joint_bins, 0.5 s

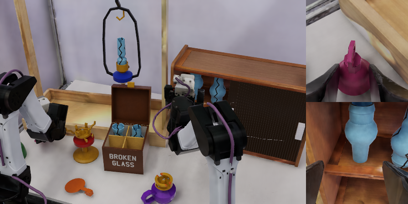R joints 34 104 49 69 31 -8, 459 -97 236, 98 6 20, 6 -100 0, 74. L joints 1 99 26 36 -53 -28, 326 434 40, 48 80 -37, 85 -52 -3, 35. Camera -545 -301 884, 79 26 -55, 31 -95 0

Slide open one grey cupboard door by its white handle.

128 128 128 128 128 128 221 128 128 128 128 128 128 70
